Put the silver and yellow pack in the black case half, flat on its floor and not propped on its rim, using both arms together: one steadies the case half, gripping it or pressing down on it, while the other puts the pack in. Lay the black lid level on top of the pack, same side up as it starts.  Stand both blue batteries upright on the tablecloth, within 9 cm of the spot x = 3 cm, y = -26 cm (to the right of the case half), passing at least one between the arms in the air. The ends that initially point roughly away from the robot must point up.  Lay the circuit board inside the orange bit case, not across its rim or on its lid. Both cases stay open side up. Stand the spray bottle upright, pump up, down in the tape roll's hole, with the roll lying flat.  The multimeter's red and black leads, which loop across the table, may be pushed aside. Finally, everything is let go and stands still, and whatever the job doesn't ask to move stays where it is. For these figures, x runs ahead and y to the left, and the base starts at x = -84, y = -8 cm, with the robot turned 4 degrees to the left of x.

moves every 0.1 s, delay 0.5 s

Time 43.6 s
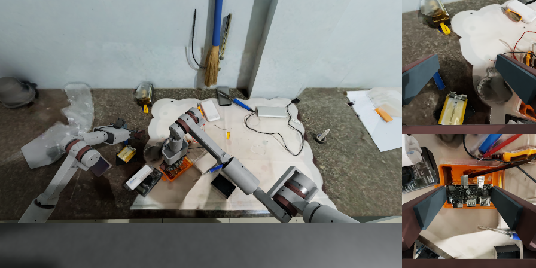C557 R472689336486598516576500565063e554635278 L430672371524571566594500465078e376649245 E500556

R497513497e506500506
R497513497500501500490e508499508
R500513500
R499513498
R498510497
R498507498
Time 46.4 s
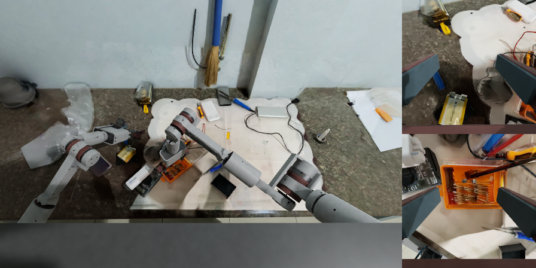C557 R470688334486598516578501563077e558632286 L430672371524571566594500465078e376649245 E500556

R495501492498497503500e502505493
R489502484496495507500e503510486
R484502477496494510500e505516478
R482501472495492513500e506519471
R482499470495492516500e507521464
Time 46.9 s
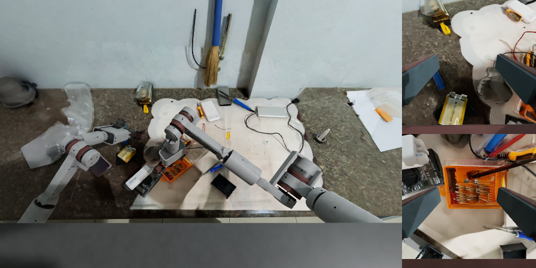C557 R470688334486598516577501563077e558632286 L430672371524571566594500465078e376649245 E500556

R485497472496493517500e508522458
R489495475497493519500e509521453
R494493480499496520500e510520447
R504493485501499519500e511518442
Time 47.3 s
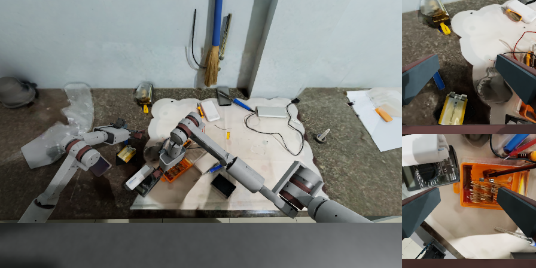C557 R463689325471595508569515571077e560638278 L430672371524571566594500465078e376649245 E500556

R514494491504501518500e512514438
R525497497506503515500e512510436
R536502500508505512500e512505435
R546506502510508509500e513500434
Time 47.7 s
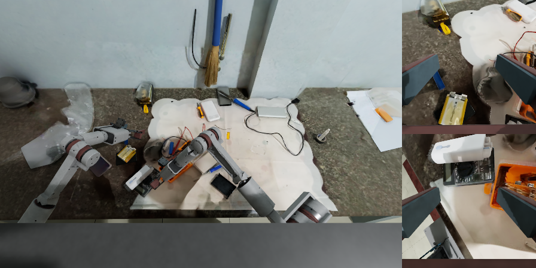C557 R457686316444583501553535577077e564646258 L430672371524571566594500465078e376649245 E500556

R557510502510509505500e513495435
R564513500510509501500e513491439
R568515497510509497500e513488442
R569515494510508494500e512485446
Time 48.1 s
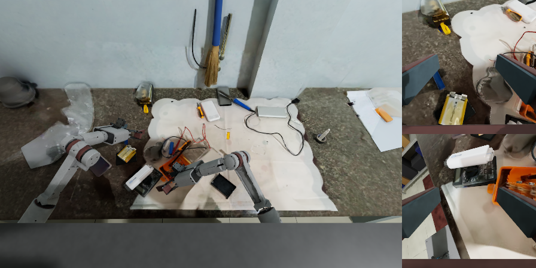C557 R467683315426566512546538580077e569651232 L430672371524571566594500465078e376649245 E500556

R568514492509507493500e511483451
R563512489508506492500e510482458
R556510489507505492500e509483464
R545507489505503493500e507485472
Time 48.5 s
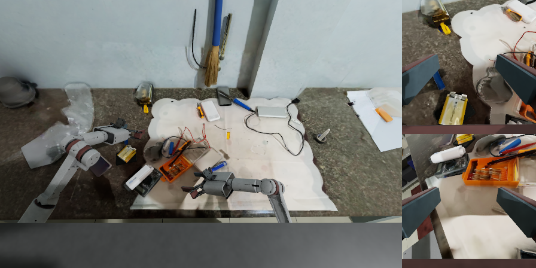C557 R493687316427560533556525579077e574648206 L430672371524571566594500465078e376649245 E500556

R533505491503502494500e505489481
R519502495502501496500e503493489
R507501498e501497495
hold
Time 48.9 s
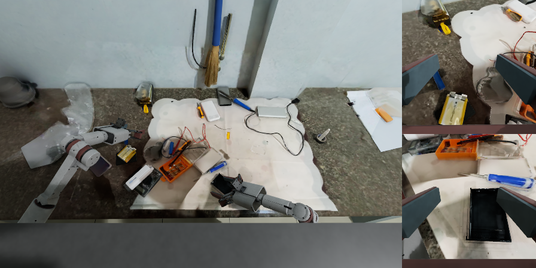C557 R520692313438562547565507576077e578642188 L430672371524571566594500465078e376649245 E500556

hold
hold
hold
L497505497497502502500e497498503
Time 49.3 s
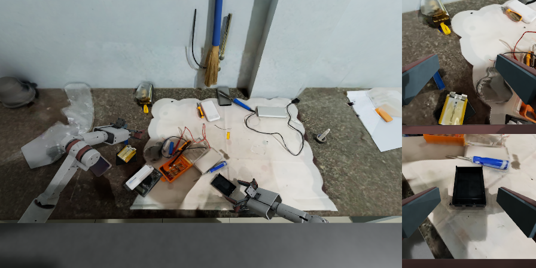C557 R530693310442564551566500575077e580639182 L430672371524571566594500465078e376649245 E500556

L489519488491506506500e490495510
L480530479485510509500e482491517
L473532472481513511500e477488522
L469525469480514510500e477486523
L472515472483513508500e481487520
L482506484490508505500e488491512
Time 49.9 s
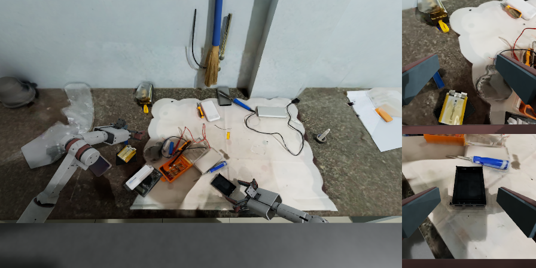C557 R530693310443564551566500575077e580638182 L429676368525576560592501461078e374648247 E500556

L493501495497502501500e495496504
hold
hold
hold
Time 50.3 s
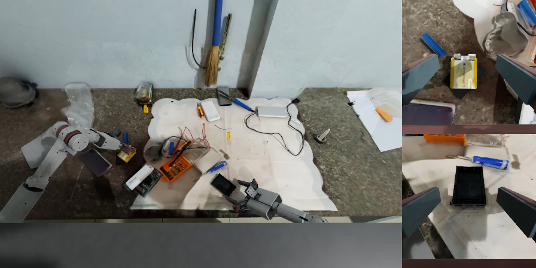C557 R530693310442564551566500575077e580638182 L417688354521593530581500442078e366644255 E500556

hold
R499503500 L500503500
R499505501 L501505501500499500500
R499506501 L501506500
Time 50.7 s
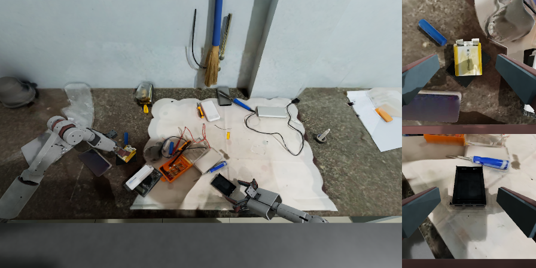C557 R530693310443564551566500575077e580638182 L415688353520594527580500440078e364642257 E500556

R499505501 L501506500500498500500
R499504501 L501505500
R499504501 L501504500
R499504501 L500504500
R499504501 L501504500500499500500
R499503501 L501504500
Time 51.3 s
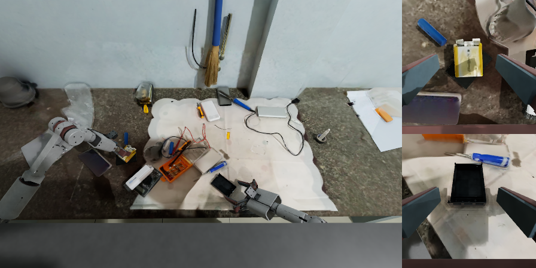C557 R530696310443564551566500575077e580639182 L415690354520594528581500442078e364643256 E500556

R499503501 L501504500500499500500
R500504501 L500504500
R500504501 L501503500500499500500
hold
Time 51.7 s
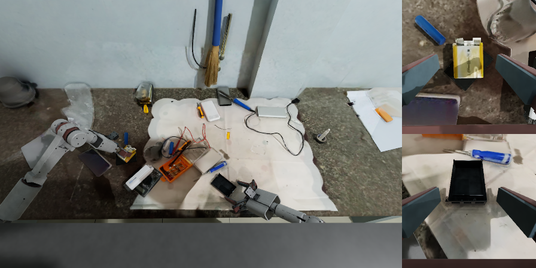C557 R530698311443565551566500575077e580639182 L415691354520594528582500442078e365643256 E500556

R499501501 L501502500
R499503501 L500504500
R499504501 L501504500
R499503501 L501503500e506503499
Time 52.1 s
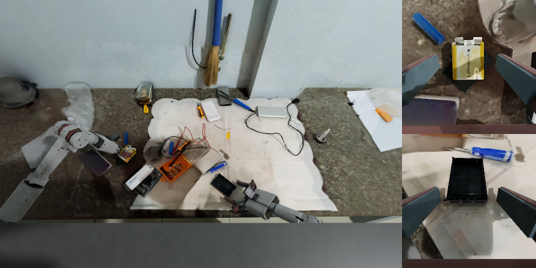C557 R530699311443564551566500575077e580639183 L415693354519594528583500444078e366644255 E500556

Le506502499
hold
hold
hold
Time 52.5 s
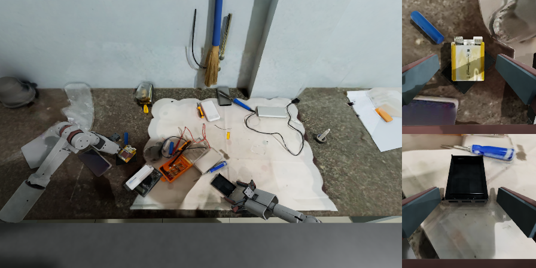C557 R529701312443565551566500575077e580639183 L415694354519594528583500444078e367644254 E500556

L500502500
L499504499
L499505499500499500500
L499505499
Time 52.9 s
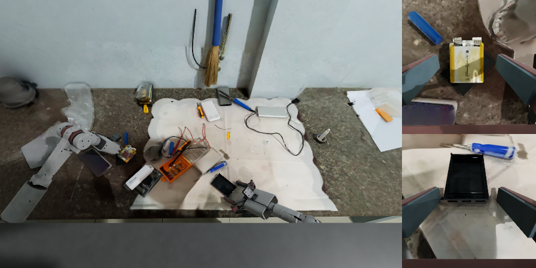C557 R529701312443565551566500575077e580640183 L416695354520594529583500444078e368645254 E500556

R500500499500501500460 L499503499499499500460
R500500499500501500460 L499501500499500500460
R500499500500500500460 L500499501500500500460
R500500500500500500460 L500499500500500500460
R500500500500500500460 L501500500500500500460
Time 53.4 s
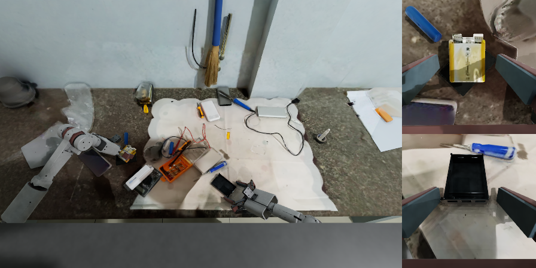C557 R529701312443565551566500575077e579640183 L415697354519594528583500444078e368645253 E500556

R500500500500500500460 L500500500500500500460
L500494500
L500488500
L500486500
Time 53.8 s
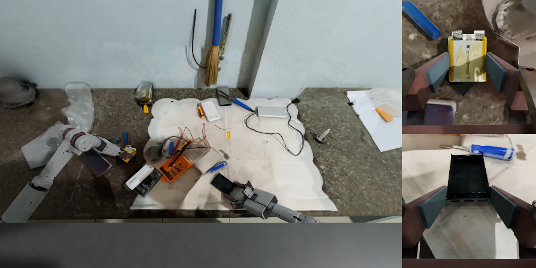C557 R529701312443564552567500574058e579639183 L415698353519594528583500445051e368645253 E500556

L500485501
L500485501
L500485501
L500486501
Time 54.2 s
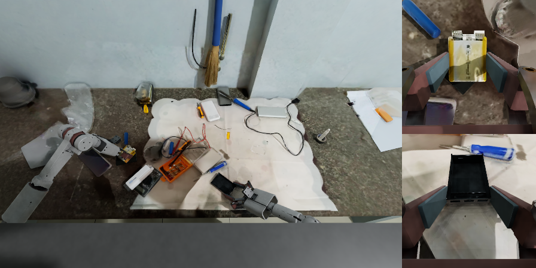C557 R529701312443564552567500574058e579639183 L415696353518595527583499445051e368645254 E500556

L500487501
L500491501
L500492501e505501501
L500490500e505501502
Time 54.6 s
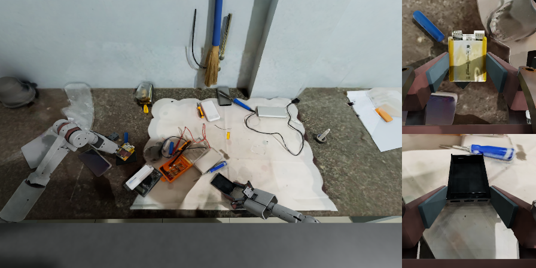C557 R529701312443564552567500574059e579639183 L415690353519594527583499445051e368644256 E500556

L501490500
L500491501
L500491501
L500492501
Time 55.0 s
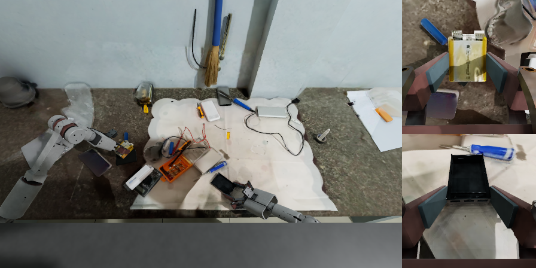C557 R529701312443564552567500574059e579639183 L414686352518595526583499445051e368644258 E500556

L500493501
L500494500
L500494500
L501494501
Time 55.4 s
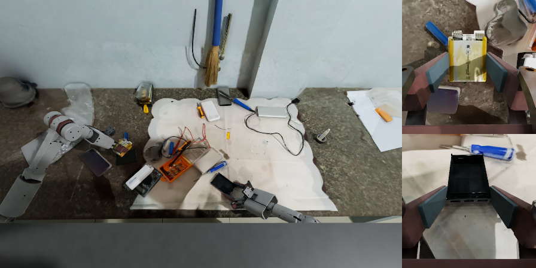C557 R529701312443564552567500574059e579639183 L415682353518595527583500445051e368644259 E500556

L500495501
L500496501e506502500
L500496500e507502500
L501495500
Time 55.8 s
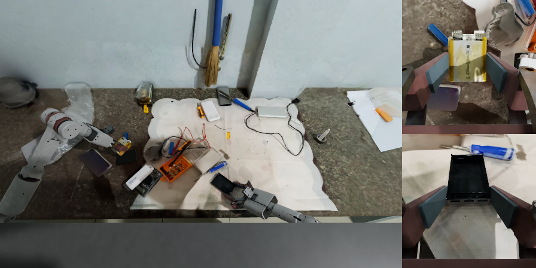C557 R529701312443564552567500574059e579639183 L415679353518595527583500445051e369643260 E500556

L500495501
L500495501
L501496500
L500496500
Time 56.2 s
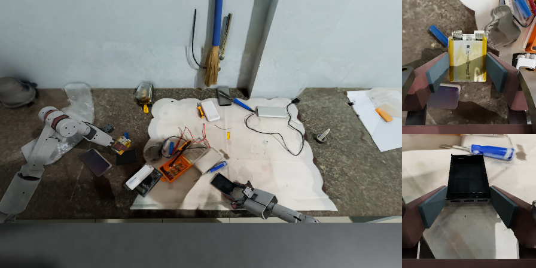C557 R529701312443564552567500574059e579639183 L415677353519595527583499445051e369643261 E500556

L500495500
L500496501
L500498501e505502500
Le505502499
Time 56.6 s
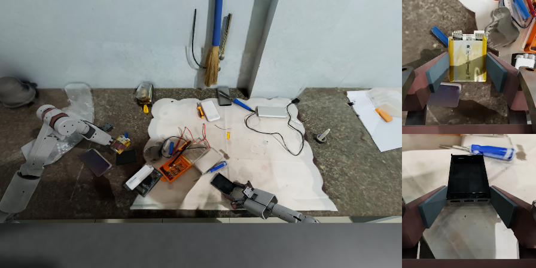C557 R529701312443564552567500574059e579639183 L414676353518595527583500445051e370643262 E500556

hold
hold
hold
hold
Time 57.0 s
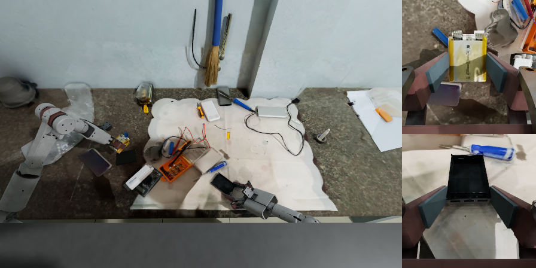C557 R529701312443564552567500574059e579639183 L415674353519594527583499445051e370643263 E500556

hold
L507502500500502500490e503501501
L526508499499509499490e510502506
L550514497497518498490e520502514
L572518493496525497490e530502522
L590518488496532497490e537501527
L602516482497537497490e544498531
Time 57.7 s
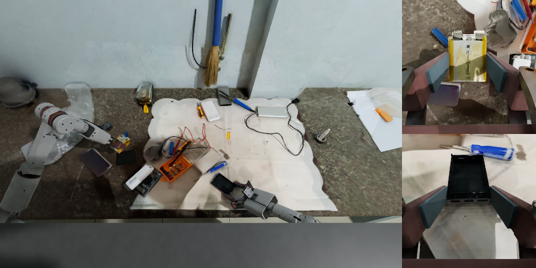C557 R529701312443564552567500574059e579639183 L416675353519595527583499444051e373644264 E500556

L608511476498541496490e549494533
L607506468500543497490e551490533
L601501463502543497490e552486531
L591498460503542498490e551483529
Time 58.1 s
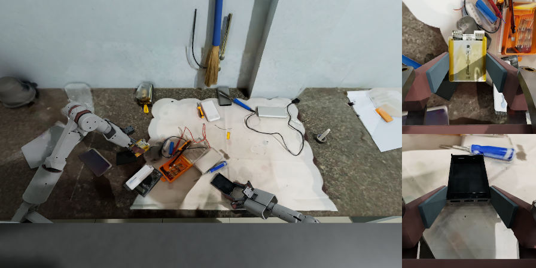C557 R529701312443564552567500574059e579639183 L445682349529595512556493417050e384644271 E500556

L576497462504539499490e548480526
L562496466505534499490e542480521
L547496472504528500490e535482516
L532497479503521501490e527485512
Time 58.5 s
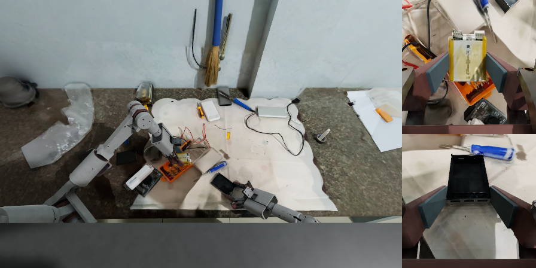C557 R529701312443564552567500574059e579639183 L490686336535593490493492401050e405641284 E500556

L518497488502511500490e515491507
L506499496501504500490e504497502
hold
hold
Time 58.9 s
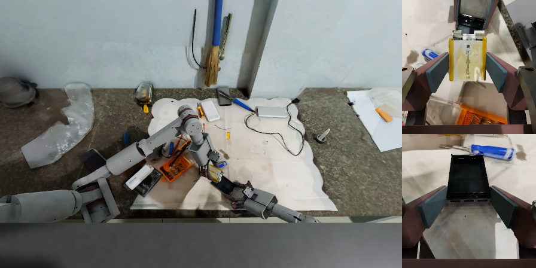C557 R529701312443564552567500574059e579639183 L517685320527594478443497418050e422634293 E500556

hold
hold
L500508500e499502497
L500524500e499507492
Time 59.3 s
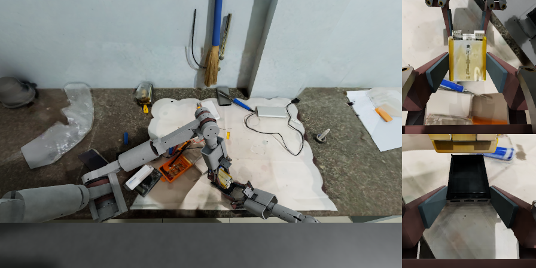C558 R529701310443564551566500575059e581640181 L522685315525594477436498423050e428632291 E500556

L499527499e499507491
L499514498e499504495
L500503499
hold
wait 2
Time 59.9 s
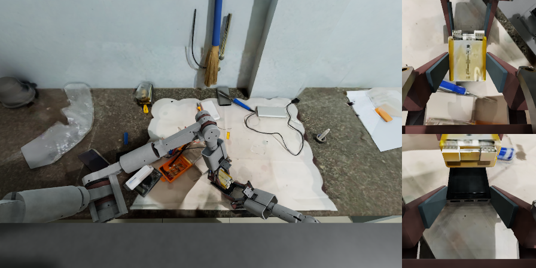C558 R529701310443564551566500575059e581640181 L522693315525594478436499423050e428632290 E500556

L500501501
L500503501
L500502501
L501502501e505503493
L501503501e506504492
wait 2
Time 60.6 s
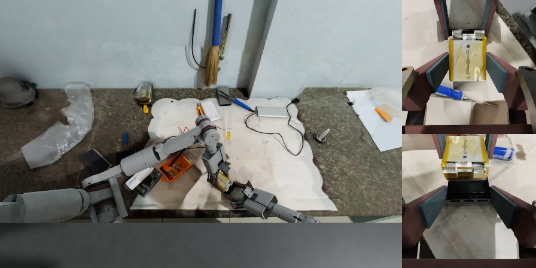C558 R529701310443564551566500575058e581640181 L522694315525594477436498423050e428634288 E500556

hold
hold
hold
L499501500
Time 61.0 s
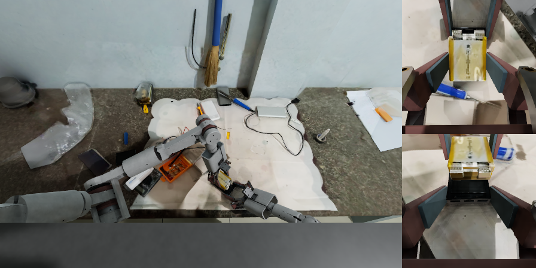C558 R529701310443564551566500575058e581640181 L522695316525594478436499423050e429634287 E500556

L499503499
L499502499
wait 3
L500502500
L500503500
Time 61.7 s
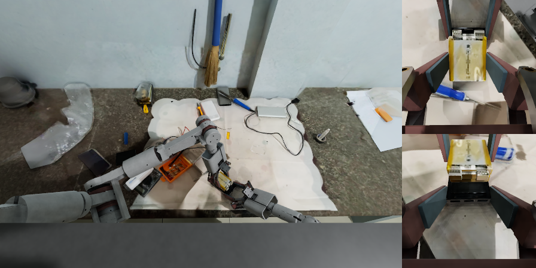C558 R529701310443564551566500575058e581640181 L522695315526594478436499423050e429634287 E500556

L500504500
L500504500
L500503500
L500504500
L500503500e504502495
L499502500e504503494
L500503499
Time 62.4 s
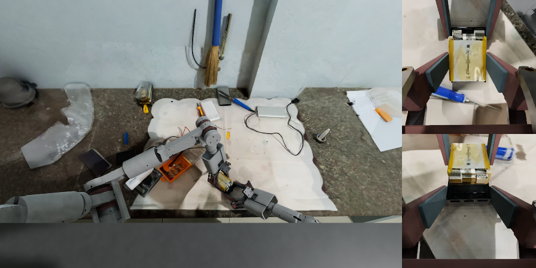C558 R529701310443564551566500575058e581640181 L522696316526594478436499423050e429635287 E500556

L500503499
L500503499
L500502500
hold
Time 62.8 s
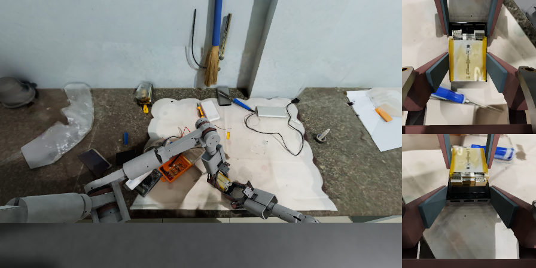C558 R529701310443564551566500575058e581640181 L522698316526594478436499423050e429635286 E500556

hold
hold
L500500500500501500529
L500501500500501500529
L500501499500500500525
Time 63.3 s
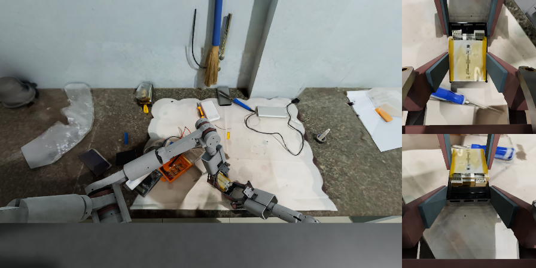C558 R529701310443564551566499575058e581640181 L522698316526594478436499423051e430636285 E500556

L500500499500500500509
hold
hold
hold
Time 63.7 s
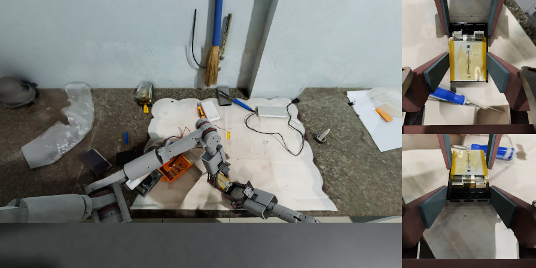C558 R529701310443564551566499575058e581640181 L522699316526594478436500423070e430636285 E500556

R500499500500500500521 L500494500
R500499500500500500521 L500488500
R500500499500500500519 L500486501
R500500500500500500506 L500486501
L500486500
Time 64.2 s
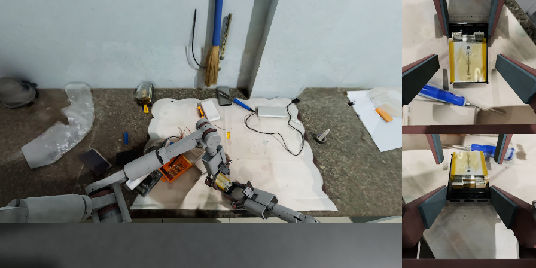C558 R529701310443564551566499575058e581640181 L522699316526594478436500424078e430636285 E500556

L500487500
R502494499 L501487500
R503489497 L501486500
R503487497 L501486500
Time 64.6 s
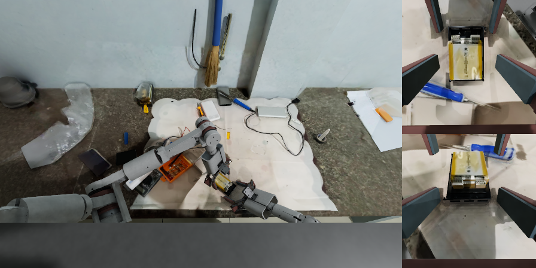C558 R529701310443564551566499575078e581640181 L522695315525594477435499424078e430635285 E500556

R503487497 L501486501
R504487497 L500485501
R504487497 L500485500
R504487497 L501486500
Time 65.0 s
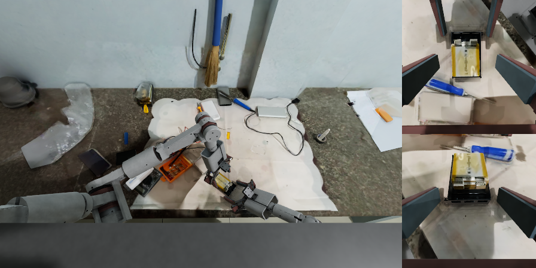C558 R529699309442564551566499576078e581639181 L522689315525594477435499424078e431634287 E500556

R503487497 L501486500
R502493499 L500492501e498496507
L500498501e496497505
hold
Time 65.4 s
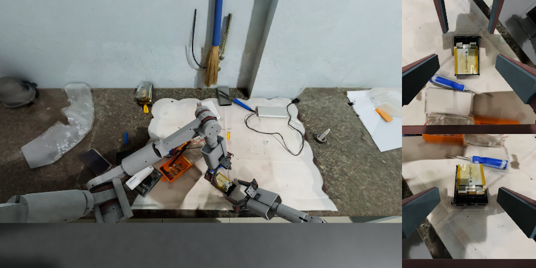C558 R530693308442564551566500576078e581638179 L522683315525594477435499424078e431633288 E500556

hold
hold
L499500502e499501499
L494499509499497499500e497503497
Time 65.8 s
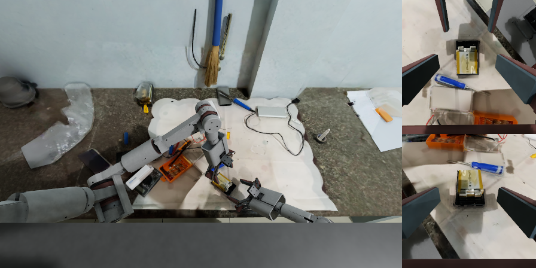C558 R531689307442564551566499575078e581638178 L522679315526594477435499424078e432632290 E500556

L486498519499493497500e492507494
L477499527499490496500e488510491
L467501533498488496500e486512488
L456503539498485496500e484513485
L445507541499482496500e482515482
L433511539499481497500e481515480
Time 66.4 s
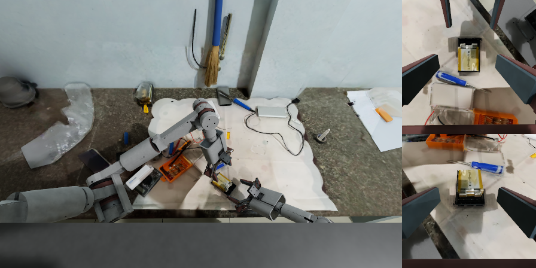C558 R531689307442564551566499575078e581638178 L520678320529593478439500421078e430633289 E500556

L422514535498480499500e481514479
L414516530499479500500e481513479
L408517523499479501500e481513477
L404518514499479502500e482511477
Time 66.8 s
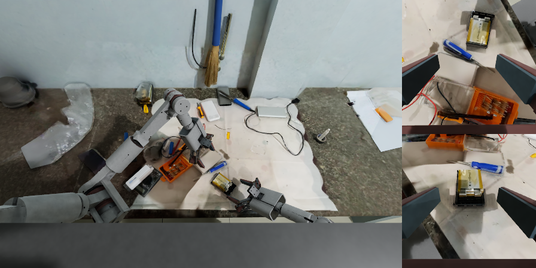C558 R531689307442564551566499575078e581638178 L501679336539591484458502409078e423638283 E500556

L406517505499480503500e484510477
L413516497499482504500e486508479
L423513492499485504500e488507482
L436509489499487504500e490505485
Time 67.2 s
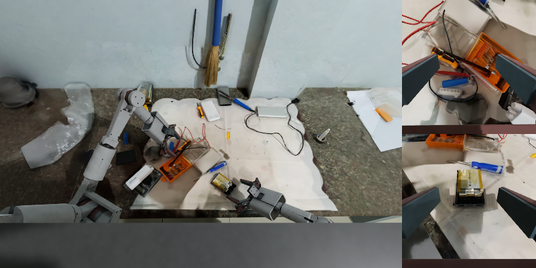C558 R531689307442564551566499575078e581638178 L464685350542591496488501401078e415644273 E500556

L453506490499490503500e493503489
L473504493499495502500e496502494
L491501497e499501498
hold
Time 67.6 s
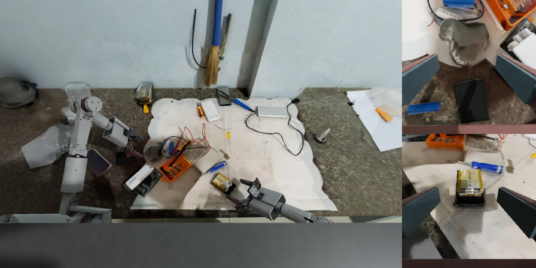C558 R531689307442564551566499575078e581638178 L426692350537593506515500401078e409648265 E500556

hold
hold
hold
L499508501e498501497
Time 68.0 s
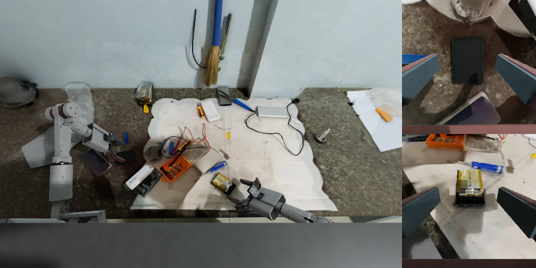C558 R531689307442564551566499575078e581638178 L413693347533594508524500403078e407649262 E500556

L498524502e494502493
L498527501500501500500e493502492
L499513499e496501496
L500502499
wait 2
